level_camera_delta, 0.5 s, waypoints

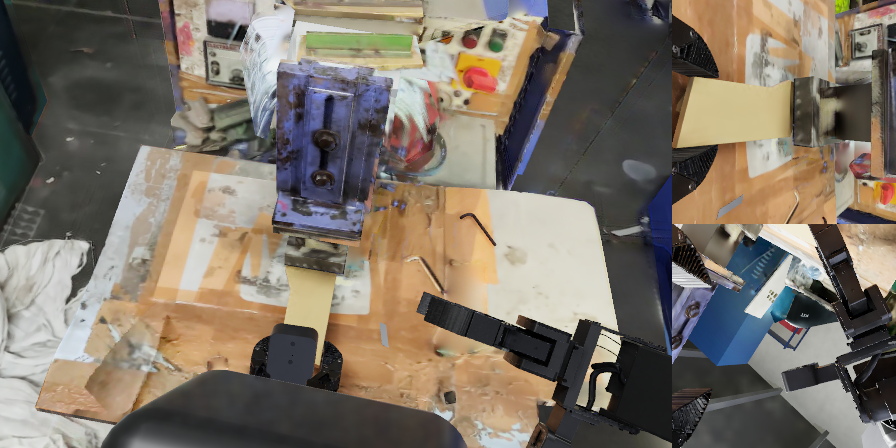R 143 634 374, -94 -9 31, -10 -82 -56, 88. L 11 811 404, 10 54 84, 99 0 -12, 60. Camera 841, 6 80 60, 100 -7 0

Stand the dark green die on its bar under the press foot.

R500500500500500500501 L510499575500500500486
